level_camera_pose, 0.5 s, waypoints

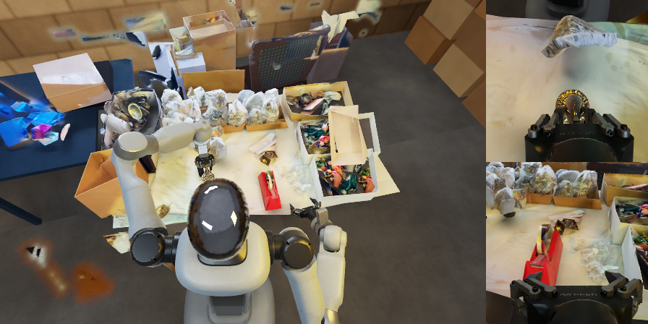R 299 1189 506, -22 58 78, 96 -2 29, 102. L -165 1246 689, 3 98 -18, -98 0 -19, 33. Camera 1368, 2 86 52, 100 -2 0
R575797376478558578596498529102 L459812422503598482402500481033

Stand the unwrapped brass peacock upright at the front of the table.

L481818417501599483401499488009
